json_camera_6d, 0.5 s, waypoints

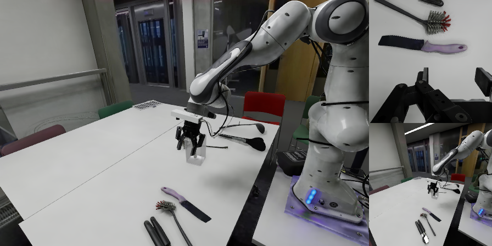R 6 126 797, -24 97 10, -82 -26 52, 67. Camera 657, -5 -91 -41
{"arm": {"position": [0.006, 0.126, 0.797], "rotation": [-0.525, -0.042, -0.850, -0.817, -0.258, 0.516], "gripper": 0.067}}

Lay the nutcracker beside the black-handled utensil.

{"arm": {"position": [0.050, 0.032, 0.899], "rotation": [-0.869, -0.241, -0.431, -0.282, -0.475, 0.834], "gripper": 0.067}}
